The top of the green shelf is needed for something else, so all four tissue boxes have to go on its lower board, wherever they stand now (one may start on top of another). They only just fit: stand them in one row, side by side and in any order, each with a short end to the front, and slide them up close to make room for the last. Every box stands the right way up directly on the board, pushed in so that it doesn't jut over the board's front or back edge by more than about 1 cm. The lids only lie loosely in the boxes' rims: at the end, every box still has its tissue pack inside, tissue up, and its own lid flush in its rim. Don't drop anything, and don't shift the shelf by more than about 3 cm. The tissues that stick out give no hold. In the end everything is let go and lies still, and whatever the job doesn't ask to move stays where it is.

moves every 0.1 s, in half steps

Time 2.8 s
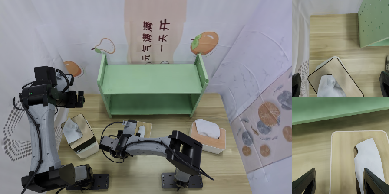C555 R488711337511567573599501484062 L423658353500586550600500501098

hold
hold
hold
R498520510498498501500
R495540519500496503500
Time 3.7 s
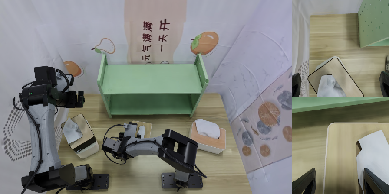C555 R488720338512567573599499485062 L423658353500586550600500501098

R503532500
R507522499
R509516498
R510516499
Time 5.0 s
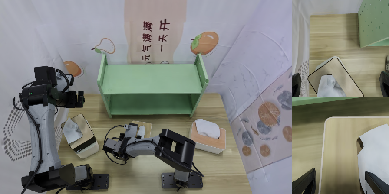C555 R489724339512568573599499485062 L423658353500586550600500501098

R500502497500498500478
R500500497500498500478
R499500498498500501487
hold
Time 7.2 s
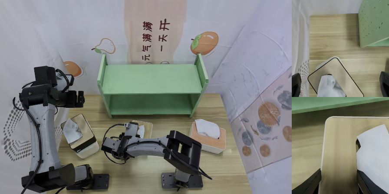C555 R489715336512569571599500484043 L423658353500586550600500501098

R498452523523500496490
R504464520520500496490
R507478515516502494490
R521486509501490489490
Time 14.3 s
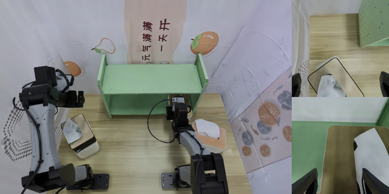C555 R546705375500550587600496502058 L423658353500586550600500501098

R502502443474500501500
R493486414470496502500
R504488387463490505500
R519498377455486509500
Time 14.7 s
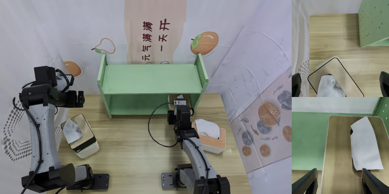C555 R548700364499557582600497503058 L423658353500586550600500501098

R539510384461492509500
R548514389468498509500
R516528426495502504500
R490538464520504499500
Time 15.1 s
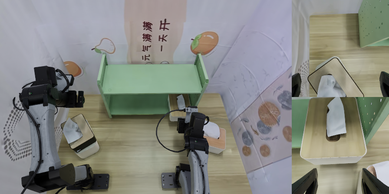C555 R556700350502562578600499498058 L423658353500586550600500501098

R468566511520496499500
R480566551517498501500
R499528571510500502500
R508496572507498502500
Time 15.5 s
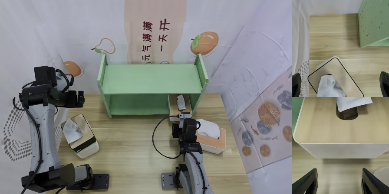C555 R553715352500564577600499501058 L423658353500586550600500501098

R511472566510498499500
R511460566513496500500
R511460572516496500500
R512468573513496500500
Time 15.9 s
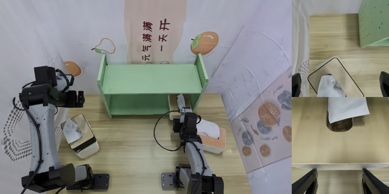C555 R555715359500566575600499501058 L423658353500586550600500501098

R514464582516496500500
R513460591517496499500
R514464582513498500500
R514472572508498501500
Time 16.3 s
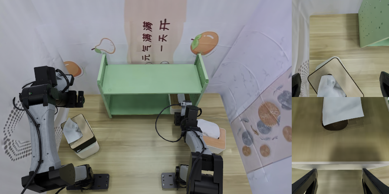C555 R558715369500566575600499500058 L423658353500586550600500501098

R508474550508498501500
R505478535510498499500
R501478523510498499500
R500478521510498499500
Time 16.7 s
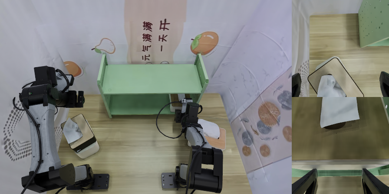C555 R559715372500566575600499500058 L423658353500586550600500501098

R498480520508498501500
R500480521508498501500
R500480518508498501500
R500482516508498501500
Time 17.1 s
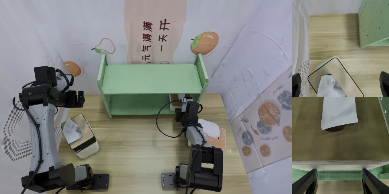C555 R559713373500564577600499500058 L423658353500586550600500501098

R498488510
R498494504
hold
hold
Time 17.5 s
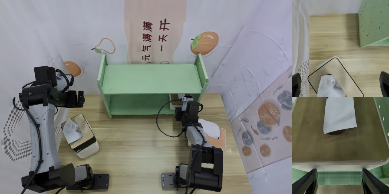C555 R559712374500562578600499501058 L423658353500586550600500501098

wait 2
R507502471494502500500
R513502444490506501500
R505482438509532495493
R490476435525554492493
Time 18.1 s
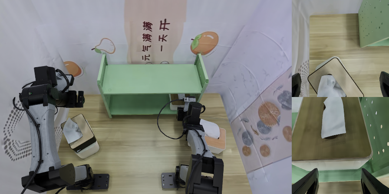C555 R559706371505556582600498496053 L423658353500586550600500501098

R467500452527556495479
R474508475527558498483
R490514485523556499473
R490516479522552498482
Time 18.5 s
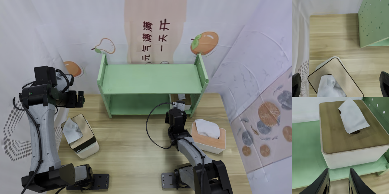C555 R547705368518545587598498481022 L423658353500586550600500501098

R496512470526556499473
R498508463530560501482
R475508467535556502495
R453510472540548501500
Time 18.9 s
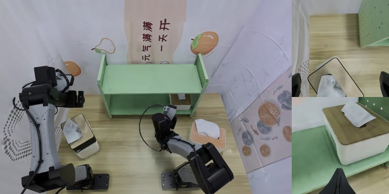C555 R537708366532535588594502465000 L423658353500586550600500501098

R466514528523522496500
R492504587508502494500
R525490620500498494500
R519494622494490492500
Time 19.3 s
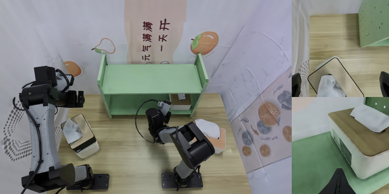C555 R535709379537530588592503460000 L423658353500586550600500501098

R515510599491492492500
R520520580489498493500
R522524544491502495500
R522520520492504496500
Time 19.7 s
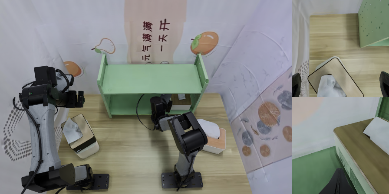C555 R538708394536530588592503461000 L423658353500586550600500501098

R522518505493502495500
R527516504493500495500
R533518499493500495500
R536516493493500495500
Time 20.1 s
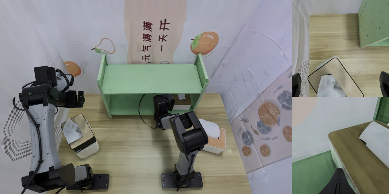C555 R541708396536530589592503462000 L423658353500586550600500501098

R540520485492502494500
R545526476491506495500
R541528474489508493500
R532526473489508493500
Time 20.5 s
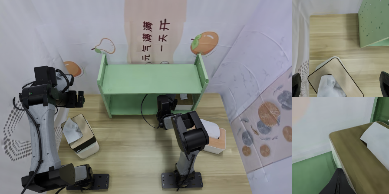C555 R545708396535529589593503463000 L423658353500586550600500501098

R522522474491508495500
R521522475491508495500
R521522475491508495500
R521522475491508495500
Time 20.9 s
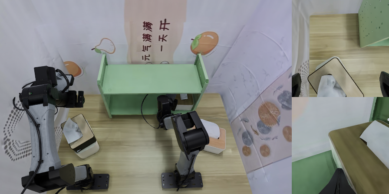C555 R545709396535530589593502462000 L423658353500586550600500501098

R519518476491508495500
R517510483493508495500
R514506488496506495500
R512504493497506497500
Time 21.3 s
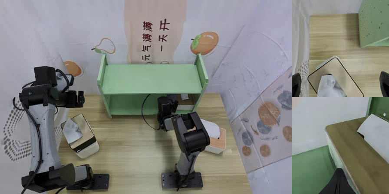C555 R546710394536532588592500462000 L423658353500586550600500501098

R509504495
R509504495
R509504495
R509504495
R509504495
R509504495
R509504495
R509502498
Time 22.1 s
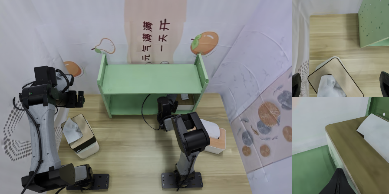C555 R546711393537532587592500461000 L423658353500586550600500501098

R509502498
R509502498
R509502498
R509502498
R509502498
R509502498
R506502498
R506502498
R506502498
R506502498
R504502499
R504500499
R504500499
R504502499
R504502499
R504500499
R504500499
R504502499
R504502499
R495502481500506500500
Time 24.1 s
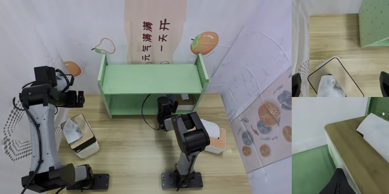C555 R546711393538532587592499461000 L423658353500586550600500501098

R483502464500510500500
R482502416503512500500 L502500499
R479496382505510503500 L503502497500502500500
R470502361504502505500 L500498500
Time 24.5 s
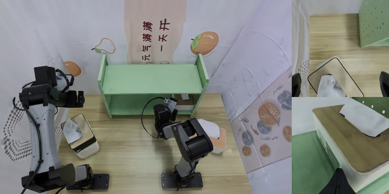C555 R547713377547532582588493452000 L423658353500586550600500501098

R461506363502496506500 L497496503
R463518390484482506500 L491500505505486503500
R461528416464468510500 L482506507511472507500
R491514445450466521514 L483524496519454510494
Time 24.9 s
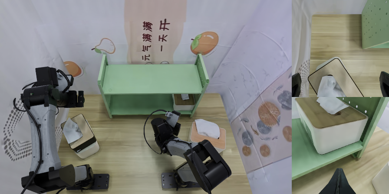C555 R550711357552534578585487449001 L422660353496586551600501507097

R512508458439464530510 L487534485525442511494
R520494468441466539524 L491536476527440511487
R505474478448464544515 L488532479530440511490
R496462485456462547526 L487536482529444510485
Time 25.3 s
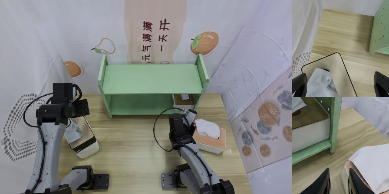C555 R567704350553553566582486445029 L425669347480581554596505528081

R495456491463462546518 L490540479528448508489
R494456490466460550527 L486538478532444507484
R488454492469456550518 L482534476536440506490
R499442493471458553512 L482540473542440504493
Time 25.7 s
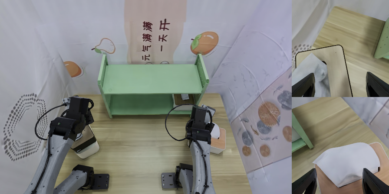C555 R581695342548571551581487442061 L427679342467575557589504546064

R512432495475462555500 L484546469545440504500
R520428520492472540500 L495544473528464505500
R519428544512480527500 L505536481512486505500
R484452558521476519500 L498514491507494505500
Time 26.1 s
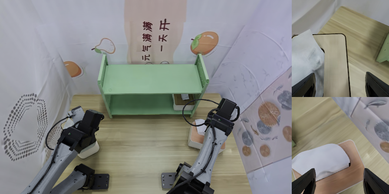C555 R595686337544582537577487438062 L430687338460569560583499556062

R468460561526474515500 L493506495504494505500
R458470562524470516500 L490498498504494505500
R456472563524470516500 L489496499504494505500
R456472563526470515500 L489496499504494505500
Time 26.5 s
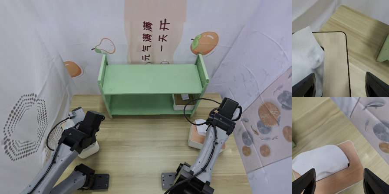C555 R595686337543582537577488438063 L430688337460569560583499556062

R457470564526472515500 L489496499502496506500
R461472559524474513500 L490496498502496506500
R463478552522476513500 L492498496
R467488541517480514500 L495500497
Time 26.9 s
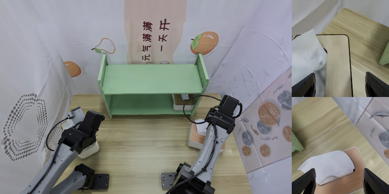C555 R594682341540580545581492442063 L429687337457567561581500558062

R472496529513484513500
R477500519509488511500
R482500513506492508500
R488502507504494507500
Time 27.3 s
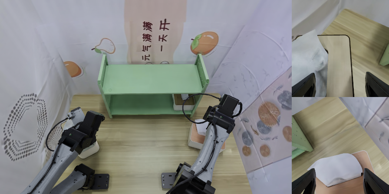C555 R591682344534579550584498446063 L429687337457567561581500558062

R491502502
hold
hold
R502502496
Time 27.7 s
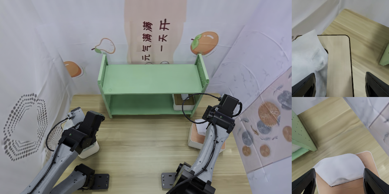C555 R590682345532579552585500447063 L429687337457567561581500558062

R503502495
R503502495
R502502496
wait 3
L499518514503502497500
L499536530505504496500
L498554528505504496500
L499556524506502495500
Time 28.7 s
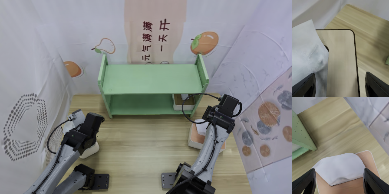C555 R590682345532580551585500447063 L427695338455568559581502559062

L506544516505504496500
L506532510503504495500
L507512512505504496500
L506504510505504496500
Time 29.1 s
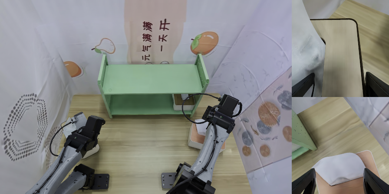C555 R590682345532580551585500447063 L427701338456567560581501559062

L506502508
L506502508
L506502508
L505502506
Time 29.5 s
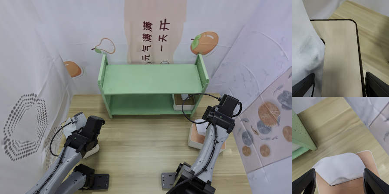C555 R590682345532580551585500447063 L427700339456567560581500558062

L505502506
L505502503
L504502502
L503502500
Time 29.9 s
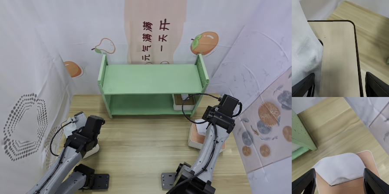C555 R590682345532580551585500447063 L428700339457567561582500557062

hold
hold
hold
L500502500499500498477
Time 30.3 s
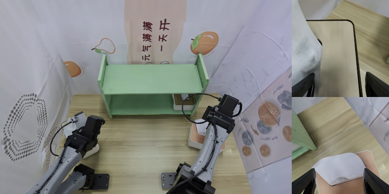C555 R590682345532580551585500447063 L428700339458567561582500557057

L500502500499498498477
L502502499499500498488
L500502497
L500502497
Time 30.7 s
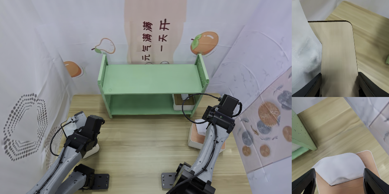C555 R590682345532580551585500447063 L428700340458567561582499557043

L500502497
L500502497497498500460
hold
L499502496
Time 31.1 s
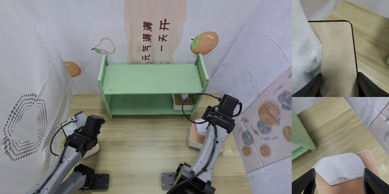C555 R590682345532580551585500447063 L428700340458567561582499558043

L499502496
hold
L500470497504500505490
L499440498508500506490
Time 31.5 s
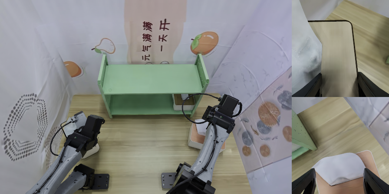C555 R590682345532580551585500447063 L428700339458568560582500558043

L497414500513500510490
L494394505520498512490
L489402515525496511490
L484420518526492512490
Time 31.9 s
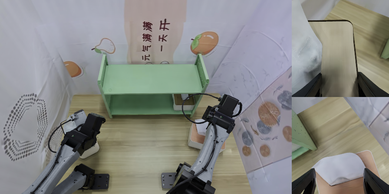C555 R590682345532580551585500447063 L430694337460570559584501555043

L480440517523490512490
L480446517523490512490
L480442520526492512490
L482438523527492511490
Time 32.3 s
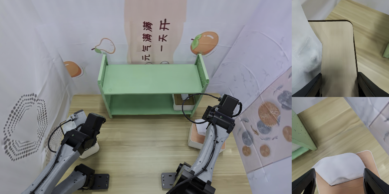C555 R590682345532580551585500447063 L430694337459570558583503555043

L482444523527492511490
L483452520522494510490
L485468513516494510490
L487482506508496509490
